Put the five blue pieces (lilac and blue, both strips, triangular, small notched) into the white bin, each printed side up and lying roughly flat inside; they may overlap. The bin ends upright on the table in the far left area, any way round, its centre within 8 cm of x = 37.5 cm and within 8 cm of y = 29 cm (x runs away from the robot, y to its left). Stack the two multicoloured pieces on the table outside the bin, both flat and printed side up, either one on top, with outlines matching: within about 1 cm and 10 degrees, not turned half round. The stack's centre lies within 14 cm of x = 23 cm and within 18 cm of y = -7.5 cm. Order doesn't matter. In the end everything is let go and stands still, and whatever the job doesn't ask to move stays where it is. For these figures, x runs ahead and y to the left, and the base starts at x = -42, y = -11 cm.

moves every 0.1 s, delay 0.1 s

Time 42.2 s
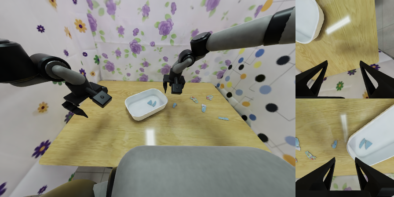C546 R539581339500600500401500512055e587496278 L446572301500600500459500409089e426503215

R571510491500516500500e542510470
R572519490500517500500
R566524488499515499500
R557521490499513500500
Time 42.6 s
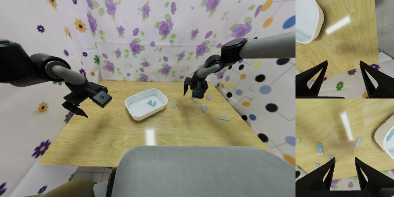C546 R567586336500600501405500532055e601498267 L446572301500600500459500409089e426503215

R550518493499511501500e520512485
R548519492499510500500e519514487
R541523491499508500500
R532526491498506500500
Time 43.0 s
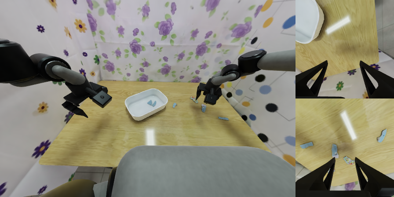C546 R588595333500600501411500546055e608503261 L446572301500600500459500409089e426503215

R519526494499505500500
R512528495499504500500
R506524496
R503520497
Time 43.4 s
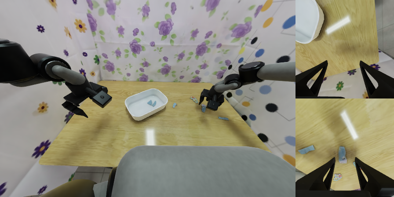C546 R594603332500600501414499550055e610506262 L446572301500600500459500409089e426503215

R501513498
R501510498e504506502
R501505498e504505500
R502502498
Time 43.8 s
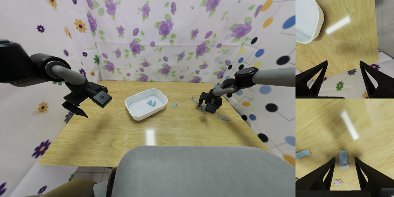C546 R595608332500600501414499551055e611508263 L446572301500600500459500409089e426503215

R501501497
R501501498
R501501498
R501501498
R501501498
R501501498
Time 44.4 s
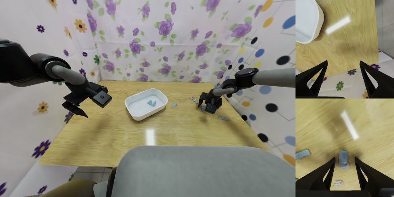C546 R595608332500600501414500551055e611509263 L446572301500600500459500409089e426503215

hold
hold
R500500500500500500460
R501500500500500500460
R499500500500500501460
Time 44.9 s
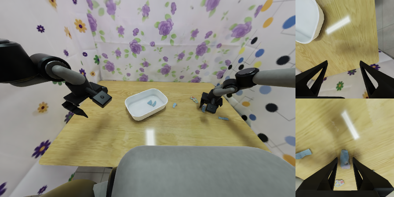C546 R595608332501600501414501552032e611509263 L446572301500600500459500409089e426503215

R498500499500500501478
R497499499500500501478
R499499499499500500478
R498484499
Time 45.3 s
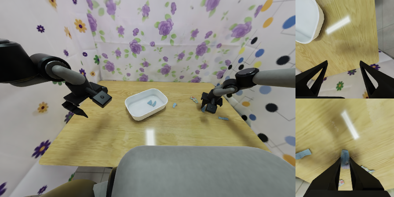C546 R595608332501600501414500552023e611508263 L446572301500600500459500409089e426503215

R496469499499501500490
R475454499501504500490
R457446501502507500490
R440453501502508500490
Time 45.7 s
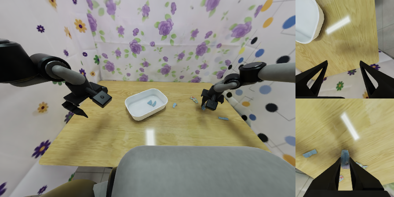C546 R588598330500600499417500556023e611505260 L447572301500600500459500409089e426503215

R437464500502510499490e498492497
R432470496501510499490e498496506
R432472495500511500490
R433481494499511499490
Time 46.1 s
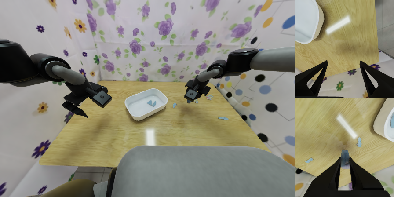C546 R561585329499600500426499568023e608501260 L446572301500600500459500409089e427503215

R429482497501511499490
R423486495501510500490e475502542
R423492494500510500490e470509549
R425498491499509500490
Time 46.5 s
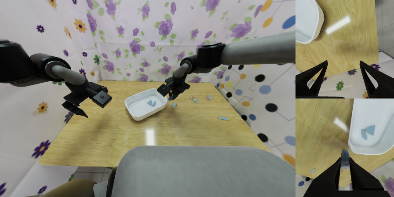C546 R533580329500600502441498581023e599501274 L447572301500600500459500409089e427503215

R425500489498508500490
R425502494500507501490
R427509496501507501490
R451530493499504500490e458533532
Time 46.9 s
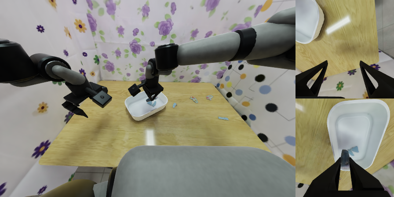C546 R504583326500600501452499588023e581507292 L446572301500600500459500409089e427503215

R473544494499502501490e477540523
R492543499
R499536501
R499521502
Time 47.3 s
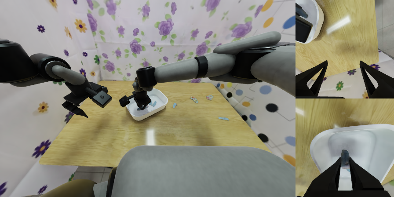C546 R495600324500600499455500589023e570520301 L446572301500600500459500409089e426503215

R498513502
R499504503
R500499503
R500496503
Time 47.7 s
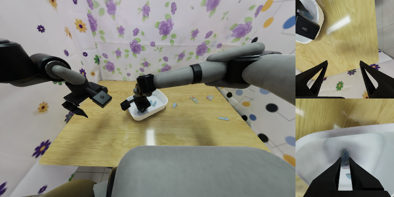C546 R494605323499600499455500589023e569524302 L446572301500600500459500409089e426503215

R500496503
R500496503
R500496503
R499496503
R500497502
R500498502
R500498501
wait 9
R500482500500500500524 L500499499500501499461
R500465500500500500524 L500499500500501499461
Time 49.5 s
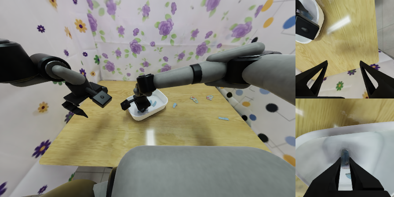C546 R494605324500600500456500590024e570523301 L447572301500600500459500409082e426503215

R508444501500501500521 L499499500500500500476
R516435497500502499500
R543454498501506499500
R565478495500508499500
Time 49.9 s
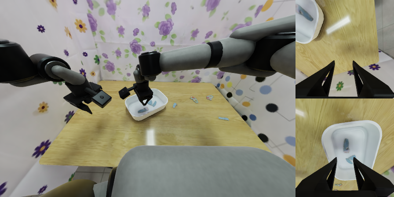C546 R498583324499600501457498590045e576511296 L446572301500600500459500409050e426503216

R580498493498511499500 L514503508502508498500
R578499495499511499500e559493456 L528508516504515497500
R576499493500511500500e553493449 L540513522503527497500
R576501492499511500500 L546514524503535497500
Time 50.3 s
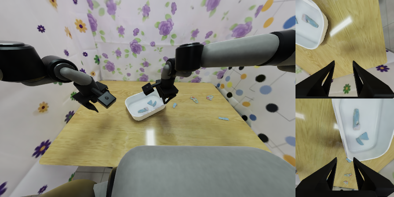C546 R527580322500600501469499595045e597505280 L453574306504600504446505416050e426502221

R577506492499513500500 L545520524503533496500
R576507494500513500500 L542526522503530496500
R574511492500513500500 L530533515502517496500
R574514492500513500500 L522536510502506495500
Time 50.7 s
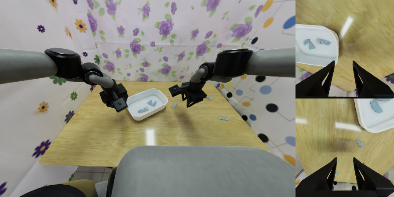C546 R557583319500600500485500599045e611503258 L470583315511599506417513446050e424502240

R572516492500512500500 L511533504
R572517493500512500500 L505529502
R566515493500511500500 L503518502
R561515492499510500500 L502512502
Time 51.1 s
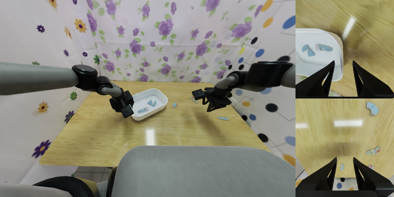C546 R585588317500600501500499600045e615503240 L474595317515599507416517449050e423505249

R554514492499508500500 L500505501
R550514492499507500500 L499502501
R541518493500505500500
R534522494500504500500
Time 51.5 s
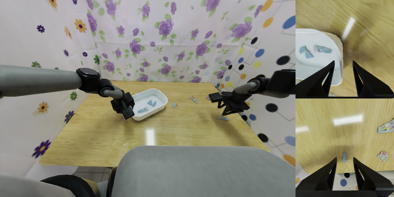C546 R608594315500600501511499599045e616504234 L475598317515599507416517449050e423505250

R521526494499503501500
R513527495
R503525496499501501500
R498521497
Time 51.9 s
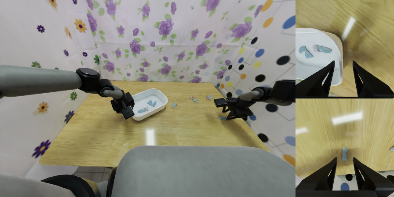C546 R615603314500600501515499599045e617506236 L474598317515599507416517449050e423505250

R498514499
R500510498
R500506498
R499503497
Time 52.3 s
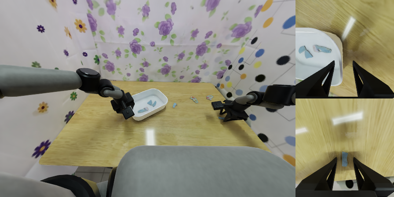C546 R615608314500600501514499599045e617507239 L474598317515599507416516449050e423506250

R499502498
R499501498
R500501498
R500501498
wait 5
R499500500500500500460
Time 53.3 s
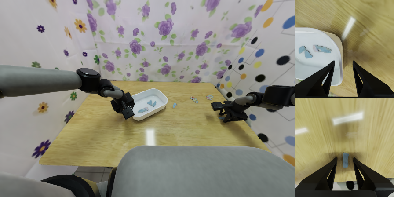C546 R615608314500600501514499599045e617507239 L474598317515599507416516449050e423506250

R499500500500500500460
R500500500500500500470
R501498499500500499488
R500497499500500500488
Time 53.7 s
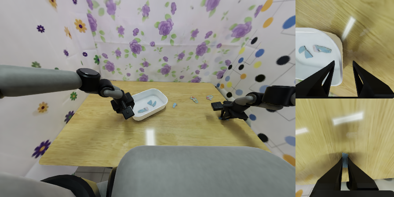C546 R615608313500600501515499599013e617507239 L474598317515599507416516449050e423506250

R501498499500500500488
R500483499
R497468500499501499490
R478457505
R457454512501502500490
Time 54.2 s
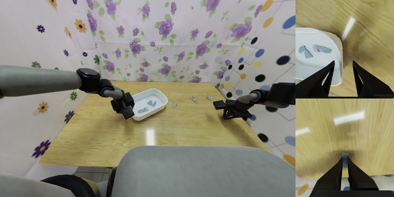C546 R614603312500600498517501599013e617506237 L474598317515599507416516449050e423506250

R438463515502501501490
R434474516502501500490
R430480514500501500490
R431479516501502500490
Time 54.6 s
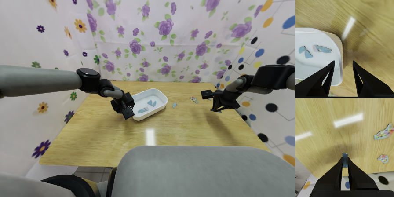C546 R591591317500600499522502598013e615504242 L474598317515599507416516449050e423506251

R430479517502501500490e495508553
R430480515501501500490e490512559
R429487510499502500490
R428491508498502500490
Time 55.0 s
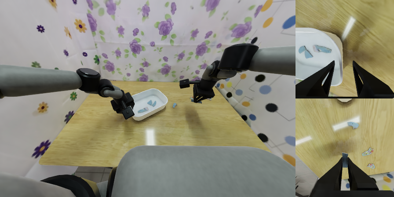C546 R564582323500600501526499597013e612507262 L474598317515599507416516449050e423506251

R431490514
R437495511500501501490
R447499507
R456497508500501500490
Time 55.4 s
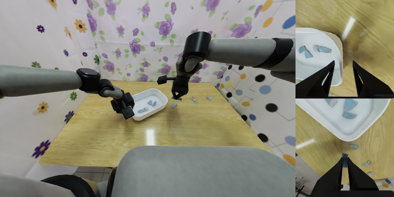C546 R538581327500600500529500596013e599514286 L474598317515599507416516449050e423506251

R455495510
R449495511501501500490
R441505509501501500490
R440515510e439494516
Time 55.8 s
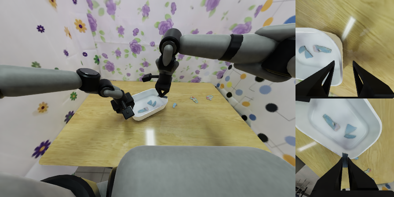C546 R519581332499600499533501594013e582515296 L474598317515599507416516449050e423506251

R458532505e456497509
R478539501
R495538500
R498534501
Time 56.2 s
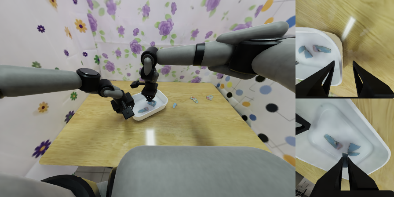C546 R506595333500600500532500595013e567516301 L474598317515599507416516449050e423506251

R498522502e492498499
R498514501e490491498
R498501501
R495495502
